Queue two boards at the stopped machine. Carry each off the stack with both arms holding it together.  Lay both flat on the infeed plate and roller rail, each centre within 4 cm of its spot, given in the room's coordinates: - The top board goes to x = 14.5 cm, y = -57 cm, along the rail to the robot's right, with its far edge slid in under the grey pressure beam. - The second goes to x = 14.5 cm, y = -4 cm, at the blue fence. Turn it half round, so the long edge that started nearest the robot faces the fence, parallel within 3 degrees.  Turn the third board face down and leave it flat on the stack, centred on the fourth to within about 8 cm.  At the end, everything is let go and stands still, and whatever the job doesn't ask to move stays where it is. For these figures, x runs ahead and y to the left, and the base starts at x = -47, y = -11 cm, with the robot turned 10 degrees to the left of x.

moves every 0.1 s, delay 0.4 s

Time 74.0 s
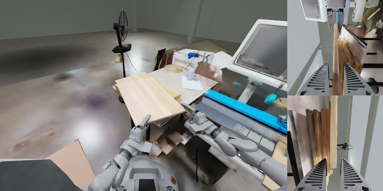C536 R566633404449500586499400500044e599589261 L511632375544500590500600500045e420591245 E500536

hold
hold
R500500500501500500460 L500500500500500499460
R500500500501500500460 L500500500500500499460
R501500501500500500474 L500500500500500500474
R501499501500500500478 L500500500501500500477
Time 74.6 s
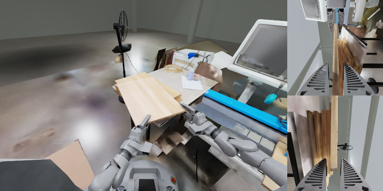C536 R565633404449500586499400500044e599589261 L511632375544500590500600500045e420591245 E500536

R501499501500500500478 L500500500500500500477
R501499501500501500478 L500500500500500500477
hold
hold
hold
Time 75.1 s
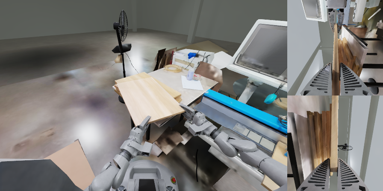C536 R565633404448500586499400499023e599589261 L511632375544500590501600500024e420591246 E500536

hold
R494499487501500501490 L487500500
R487499473501499501490 L474500500
R486501471 L472500501
R485502470 L471500505
R482501469499499501490 L468500507
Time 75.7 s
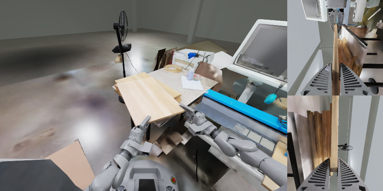C536 R564633403449500586498400499023e599589258 L510632375545500590501600500024e419590245 E500536

R483501472 L471500507
R482501474500499501490 L472500508
R478500473 L469500511
R480500475500499500490 L471500511
R478500476500498500490 L471500514500498501490
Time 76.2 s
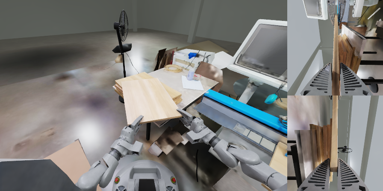C536 R555633387447500585499400499023e599589243 L496632374546500589501600500024e409586244 E500536

R474500476 L469500516
R476500478 L471500516
R474500479500498501490 L472500518
R470500479 L470500521
R473500482 L473500520
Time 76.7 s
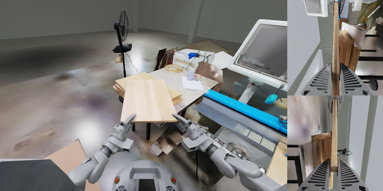C536 R544633376446500584499400499023e598589233 L485632378546500589501600500024e405583246 E500536

R472500483500499500490 L474500522500498501490
R468499483 L473500525
R470499485500498501490 L475499523
R469499487 L477499525
R465499488501498500490 L476500529500498500490
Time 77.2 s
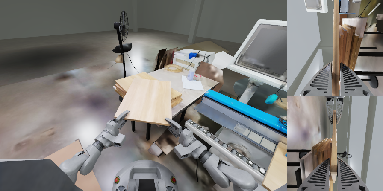C536 R533633369445500583499400499022e596589227 L475632385545500589501600500025e402580250 E500536

R468499489 L478499526
R470499493500498500490 L481499527
R465499495 L481500532
R467499495e482506499 L482499530
R468499498500498501490 L485499531
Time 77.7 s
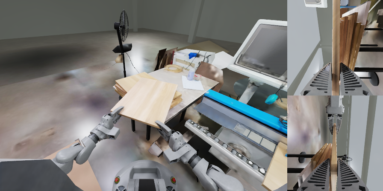C536 R517633363443500582499400499022e590590223 L465632397544500590500600500025e402578259 E500536

R464499500 L485499534
R468499500 L487499531
R469498503501499500490 L490499532500498500490
R500500500500500500490 L500500500500500500490 B500500500
R500500500 L500500500500500500490
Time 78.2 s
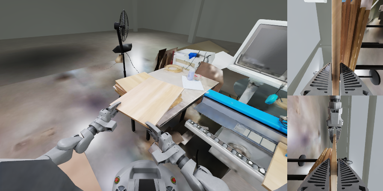C536 R502633364440500580500400500022e586593226 L459633412543500590500600500025e406577270 E500536

L501502492
L498501494
L501502495e499501496
L503501497
L503501497
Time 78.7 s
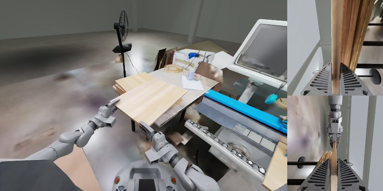C536 R496633362440500580500400500022e580594224 L456632414543500590500600500024e406576275 E500536

R493501501 L502501506
R485501500 L501501514
R480501500 L502501520
R476500499 L502500522
R477500499 L503500521
R480500500 L503500518
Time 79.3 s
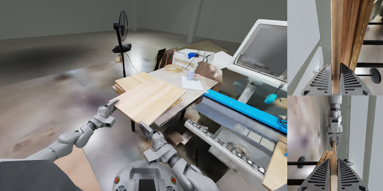C536 R494633363441500581500400500022e578595225 L455632416543500590501600500024e407576276 E500536

R484501500 L503501514
R489501498 L503501508
R490501498 L503501507
R490501498 L503501507
R490501498 L503501507
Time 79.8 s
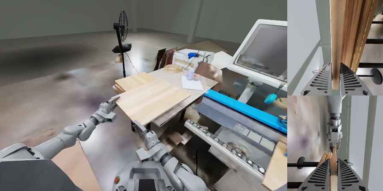C536 R487633366440500580500400500022e575596228 L456632426542500591501600500025e414574287 E500536

R490501498 L503501506
R490501498 L503501506
R491501498 L503501506
R491501498 L504501505
R493501497 L503501504
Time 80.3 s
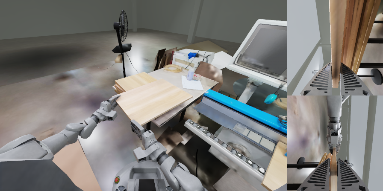C536 R485633367441500580500400500022e573596230 L456632429542500591501600500024e417572293 E500536

R495501497 L503501501
R495501496 L503501500
R495501496 L502501500
R496501496
R496501496 L502501500
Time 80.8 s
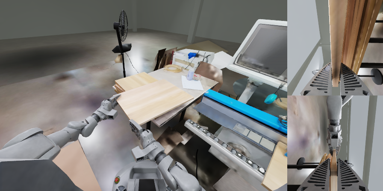C536 R483633367441500580500400500022e572597230 L456632431542500591501600500024e420571296 E500536

R496501496 L502501500
R496501496
R496501496
R496501496
R496501496500499499524 L501501499500500500523
R496501496500499499524 L501501499500500500523
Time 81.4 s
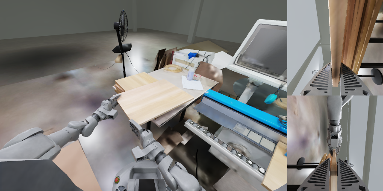C536 R483633367441500580500400500022e572597230 L457632431542500591501600500024e420571296 E500536

R496501496500499500522 L501501500500500500521
R498501498500500500505 L500502500500500500505
R499501498
hold
hold
hold
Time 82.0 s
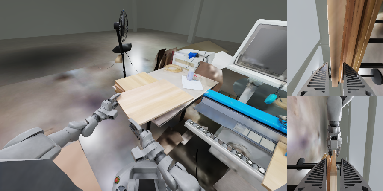C536 R482633366440500580500400500044e572597230 L457633431542500591501600500045e420571297 E500536

hold
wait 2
R514500502500501500500 L491500488
R528500503500503500500 L483500476
R536500504500504500500 L473505467e466511453
R521501501 L481507477e479506470
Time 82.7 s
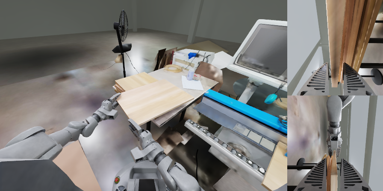C536 R482633366440500580500400500044e573596229 L457633431542500591501600500045e419571295 E500536

R522500503500502501500 L485509476498499501500
R531499506500503501500 L483504471
R536500506499504501500 L479505466
R533500508499503501500 L491507464
R532500512500503501500 L503506464499501501500
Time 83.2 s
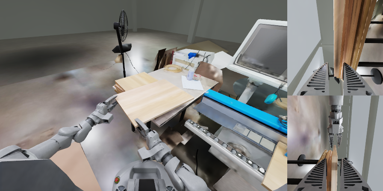C536 R494633368443500582499400499044e577595228 L451631421543499590501600501045e410574281 E500536

R531500514500503501500 L510506463
R529500515500503501500 L512505465499501501500
R528498517500503501500 L515505466499502500500e490497477
R529498518500503501500 L516504466499502500500e491496479
R518498512 L507502480
